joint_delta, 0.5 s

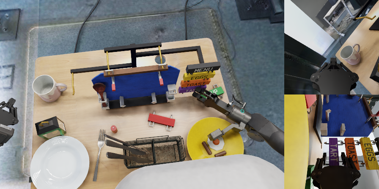R joints 6 48 -47 -63 -67 -25 -56, 396 -211 72, 65 76 1, -2 1 100, 45. L joints 14 95 48 -95 -19 -41 37, 402 422 203, 92 -34 -18, -36 -62 -70, 0. Camera 96 43 912, 36 -5 -93, -13 -99 0

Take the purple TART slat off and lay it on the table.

R511489500494506499526501
